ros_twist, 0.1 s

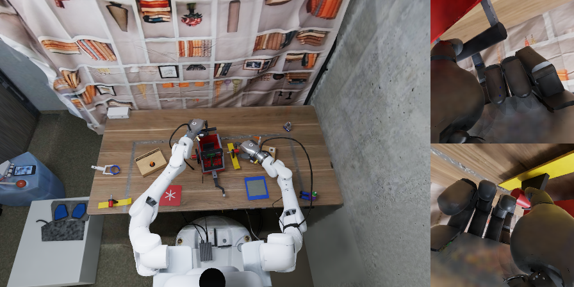R 650 -158 64, 29 43 -86, -92 -11 -37, 20, tips -46 -144 237, -46 -176 237, -11 -127 173, 11 -126 167, 23 -134 140. L 727 21 188, 28 -22 -93, 96 13 26, 16, tips -68 151 218, -69 178 220, -32 149 128, -13 151 125, 2 166 111. Camera -94 9 1419, 51 -2 -86, -4 -100 0

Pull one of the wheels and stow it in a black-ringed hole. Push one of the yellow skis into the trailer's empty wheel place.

right_twist: {linear: {x: 0.025, y: 0.029, z: -0.017}, angular: {x: -0.03, y: 0.04, z: 0.00}}
right_gripper: {position: 0.000}
right_thumb: {thumb_x: 0.000, thumb_y: 0.000, thumb_z: 0.000}
right_index: {index_x: 0.000, index_y: 0.000, index_z: 0.000}
right_middle: {middle_x: 0.000, middle_y: 0.000, middle_z: 0.000}
right_ring: {ring_x: 0.000, ring_y: 0.000, ring_z: 0.000}
right_little: {little_x: 0.000, little_y: 0.000, little_z: 0.000}
left_twist: {linear: {x: 0.000, y: 0.000, z: 0.000}, angular: {x: 0.00, y: 0.00, z: 0.00}}
left_gripper: {position: 0.000}
left_thumb: {thumb_x: 0.000, thumb_y: 0.000, thumb_z: 0.000}
left_index: {index_x: 0.000, index_y: 0.000, index_z: 0.000}
left_middle: {middle_x: 0.000, middle_y: 0.000, middle_z: 0.000}
left_ring: {ring_x: 0.000, ring_y: 0.000, ring_z: 0.000}
left_little: {little_x: 0.000, little_y: 0.000, little_z: 0.000}
